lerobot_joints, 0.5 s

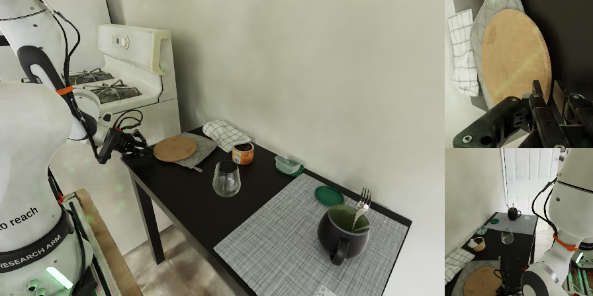R joints 78 29 -17 -138 -90 134 73, 360 317 34, 79 -23 -58, -56 15 -82, 20. Camera 94 -430 518, 56 63 -53, 75 -66 1
{"j1.pos": 78.0, "j2.pos": 29.5, "j3.pos": -16.9, "j4.pos": -138.0, "j5.pos": -90.3, "j6.pos": 134.3, "j7.pos": 73.2, "grip.pos": 23}

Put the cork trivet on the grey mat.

{"j1.pos": 76.5, "j2.pos": 32.9, "j3.pos": -17.2, "j4.pos": -135.8, "j5.pos": -93.6, "j6.pos": 135.6, "j7.pos": 75.9, "grip.pos": 24}
